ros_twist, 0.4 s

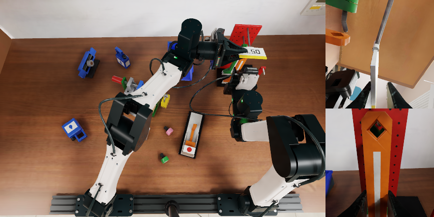R 464 -244 150, 100 -9 -4, -9 -100 1, 22. L 448 -210 278, -9 -100 0, 29 -2 96, 16. Camera 56 36 790, 37 1 -93, -1 -100 -1

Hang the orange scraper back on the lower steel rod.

right_twist: {linear: {x: 0.000, y: 0.001, z: -0.001}, angular: {x: 0.00, y: 0.01, z: 0.01}}
right_gripper: {position: 0.008}
left_twist: {linear: {x: 0.000, y: 0.000, z: 0.000}, angular: {x: 0.00, y: 0.00, z: 0.00}}
left_gripper: {position: 0.015}
